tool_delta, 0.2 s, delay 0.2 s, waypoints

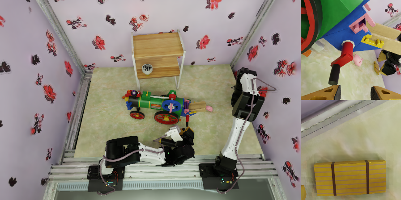R 558 929 561, 22 97 -12, -40 -2 -92, 92. L 176 827 321, 37 20 91, 64 -76 -10, 31. Camera 961, -2 85 53, 100 2 0

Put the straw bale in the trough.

R500495501503500500501 L500500500501501501499
